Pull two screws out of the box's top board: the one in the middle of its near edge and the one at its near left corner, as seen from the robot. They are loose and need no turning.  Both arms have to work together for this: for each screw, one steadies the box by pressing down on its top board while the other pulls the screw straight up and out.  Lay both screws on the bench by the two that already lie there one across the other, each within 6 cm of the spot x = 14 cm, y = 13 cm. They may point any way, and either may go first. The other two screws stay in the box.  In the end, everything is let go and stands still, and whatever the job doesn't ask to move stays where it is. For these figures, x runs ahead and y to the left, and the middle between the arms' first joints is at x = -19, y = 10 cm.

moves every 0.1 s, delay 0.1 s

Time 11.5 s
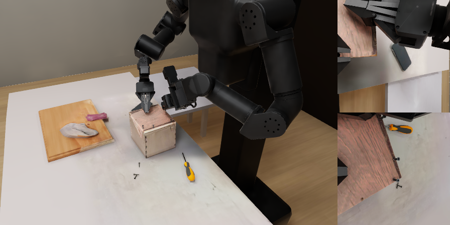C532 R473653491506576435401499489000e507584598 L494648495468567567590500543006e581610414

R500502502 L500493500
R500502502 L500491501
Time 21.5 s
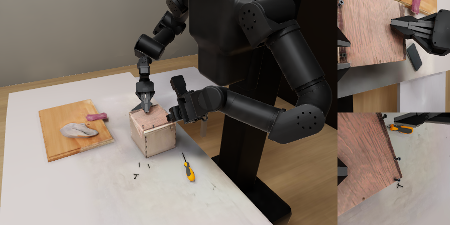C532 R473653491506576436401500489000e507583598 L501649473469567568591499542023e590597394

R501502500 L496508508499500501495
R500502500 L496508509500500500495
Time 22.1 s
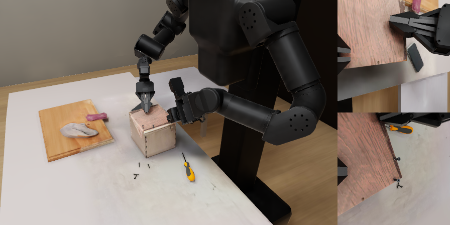C532 R473653491507576436401500489000e507584598 L500652476468567567591500542006e588600397

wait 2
L500495500
L500491500
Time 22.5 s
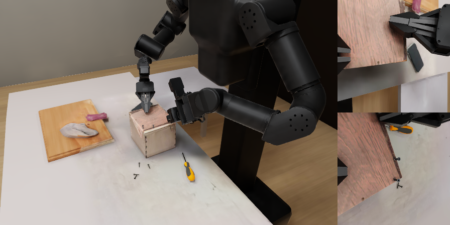C532 R473653491507576436401499489000e507584598 L500652476468567567591500543006e588600397

L500488500
L499487500
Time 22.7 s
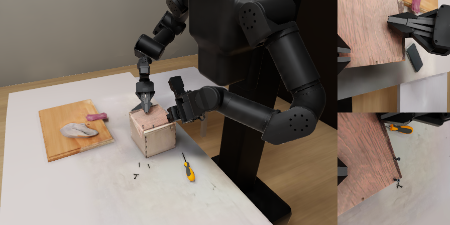C532 R473653491507576436401499489000e507584598 L500650476469567567591500543006e588600396

L500491499
L500493499
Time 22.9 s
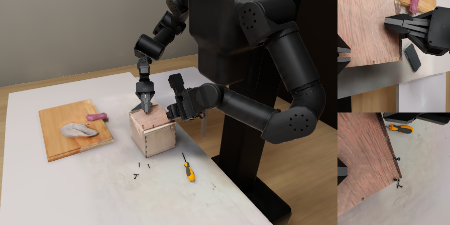C532 R473653491507576436401499489000e507584598 L499648476468567567591500543006e588600396

L500493499
L500492500
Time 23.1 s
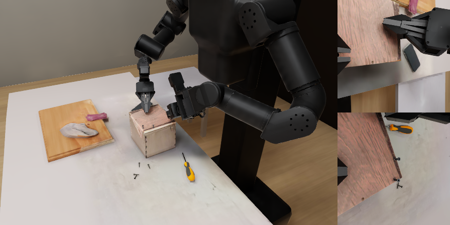C532 R473653491507576436401499489000e507584598 L499647476469567567591500543006e588600396

L500492500
L500492499
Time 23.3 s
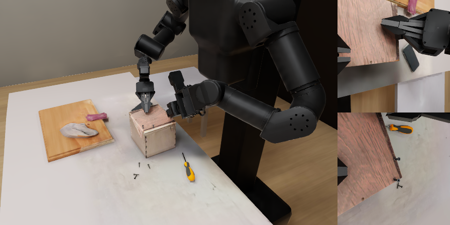C532 R473653491507576436401499489000e507584598 L499646476469567567591500543006e587599396

L500493499
L500496499
